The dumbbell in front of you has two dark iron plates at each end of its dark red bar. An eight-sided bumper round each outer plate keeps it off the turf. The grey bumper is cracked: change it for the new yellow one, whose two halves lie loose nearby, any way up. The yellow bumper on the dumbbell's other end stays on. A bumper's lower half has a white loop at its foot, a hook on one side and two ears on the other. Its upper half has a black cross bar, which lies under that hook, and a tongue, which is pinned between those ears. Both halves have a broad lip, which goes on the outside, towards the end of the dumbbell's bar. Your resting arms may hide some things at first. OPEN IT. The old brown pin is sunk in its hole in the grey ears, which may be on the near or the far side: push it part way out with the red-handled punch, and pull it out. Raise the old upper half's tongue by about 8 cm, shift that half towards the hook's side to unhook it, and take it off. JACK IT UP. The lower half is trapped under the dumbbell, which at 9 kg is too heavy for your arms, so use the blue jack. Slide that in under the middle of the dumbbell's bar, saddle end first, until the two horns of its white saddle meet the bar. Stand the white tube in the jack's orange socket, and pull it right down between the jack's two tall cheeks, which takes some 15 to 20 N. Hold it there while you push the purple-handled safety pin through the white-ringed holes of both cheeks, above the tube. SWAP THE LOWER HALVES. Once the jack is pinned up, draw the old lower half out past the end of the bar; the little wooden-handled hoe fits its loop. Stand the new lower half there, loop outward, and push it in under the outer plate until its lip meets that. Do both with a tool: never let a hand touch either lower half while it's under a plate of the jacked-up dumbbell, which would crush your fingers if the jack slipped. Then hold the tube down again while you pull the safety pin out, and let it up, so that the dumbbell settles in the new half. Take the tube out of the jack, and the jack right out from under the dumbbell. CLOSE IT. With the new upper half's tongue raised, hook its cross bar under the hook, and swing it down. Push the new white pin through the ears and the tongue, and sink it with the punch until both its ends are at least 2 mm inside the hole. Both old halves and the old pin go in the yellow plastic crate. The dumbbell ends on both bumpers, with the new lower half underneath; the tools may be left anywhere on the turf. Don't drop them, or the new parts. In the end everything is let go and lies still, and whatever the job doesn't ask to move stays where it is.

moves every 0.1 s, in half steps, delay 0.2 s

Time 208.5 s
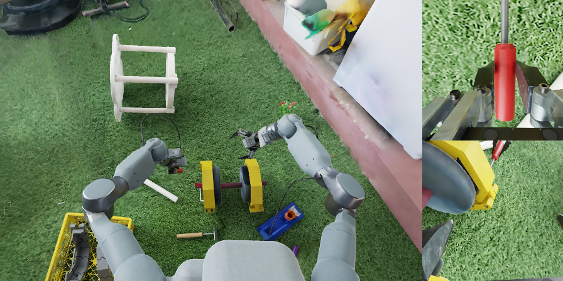C564 R519795382425566498463461584100e600719303 L451839368521598504508502400020e405714297

L502530376e453512434
L512548373e464522438
L504558375498502501490
L495562384
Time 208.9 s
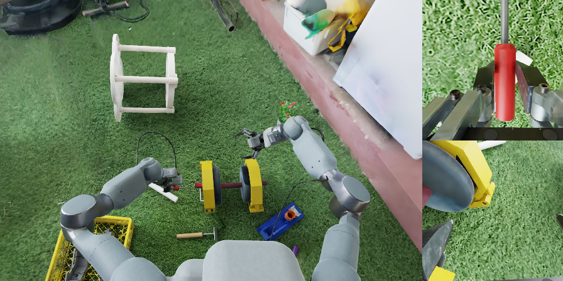C564 R521794383423564500467460585100e603719301 L448843345522598502508500400020e393713285

Re499512494 L492560392499502503490
Re499512494 L490552418
R496500497 L492546437
R496500497 L495540469
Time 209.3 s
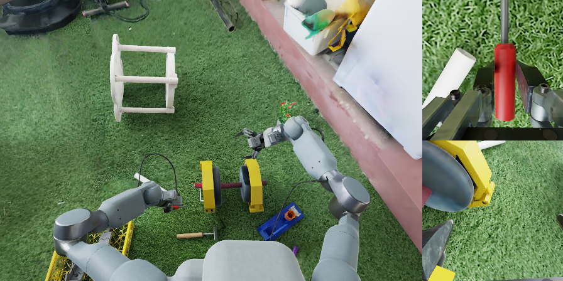C564 R522794383423564501467459585100e603720300 L447854325521598502508501400020e389716276

L494540483499502503490
L496532496
L496524496e508518494
L494514496501500502518e502512490
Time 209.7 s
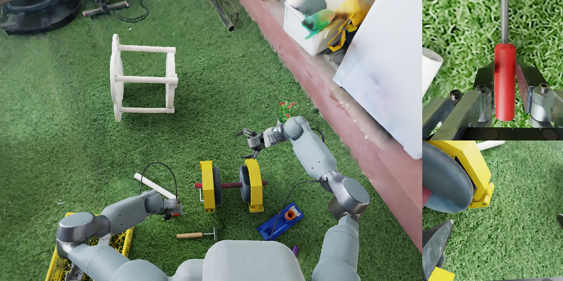C564 R521794383423563501467459585100e603721300 L447861319521598502507500400020e389719274

L498506496500500500518
L497504499500500500516
L496504497500500500505
L496504497
